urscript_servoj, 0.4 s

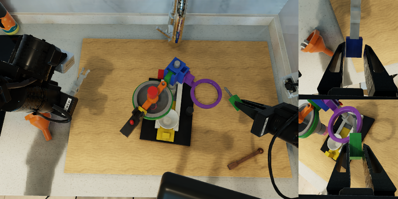R joints 24 92 -70 -5 24 3, 420 -93 203, 45 72 -53, 58 -69 -44, 15. L joints -9 78 -74 43 6 1, 327 309 180, 30 -1 -95, -11 -99 -3, 21. Camera 194 62 706, 34 10 -93, 27 -96 0
servoj([0.4275, 1.6098, -1.2208, -0.0809, 0.4112, 0.0477]) # right
rq_move(212) # right
servoj([-0.1513, 1.3602, -1.2880, 0.7585, 0.1040, 0.0108]) # left
rq_move(197) # left

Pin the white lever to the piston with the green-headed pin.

servoj([0.5956, 1.5932, -1.1066, -0.1007, 0.5828, 0.0804]) # right
rq_move(255) # right
servoj([-0.7141, 1.4392, -1.6239, 1.1832, 0.3927, -0.3063]) # left
rq_move(231) # left
